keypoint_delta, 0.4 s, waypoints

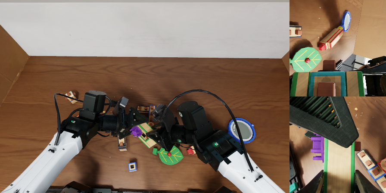R 14 551 165, -76 60 24, 53 38 76, 31. L -29 557 194, 88 46 10, 45 -89 10, 89. Camera 754, -2 87 49, 100 2 0

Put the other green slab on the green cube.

R500500500516513522483489475 L499525492501504501492508485
